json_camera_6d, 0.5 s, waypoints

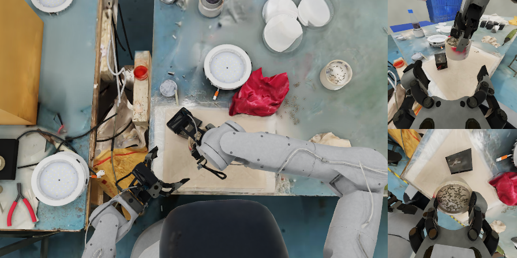R 26 39 1109, -19 1 98, 68 -72 14, 75. L -57 97 1101, 71 -67 22, 71 69 -15, 115. Camera 1219, 0 -18 -98
{"right": {"position": [0.026, 0.039, 1.109], "rotation": [-0.705, -0.697, -0.132, 0.683, -0.717, 0.139], "gripper": 0.075}, "left": {"position": [-0.057, 0.097, 1.101], "rotation": [0.046, -0.263, -0.964, 0.707, 0.690, -0.154], "gripper": 0.115}}

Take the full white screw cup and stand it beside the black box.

{"right": {"position": [0.015, 0.038, 1.108], "rotation": [-0.703, -0.699, -0.132, 0.687, -0.716, 0.127], "gripper": 0.034}, "left": {"position": [-0.051, 0.097, 1.103], "rotation": [0.046, -0.242, -0.969, 0.704, 0.697, -0.141], "gripper": 0.116}}
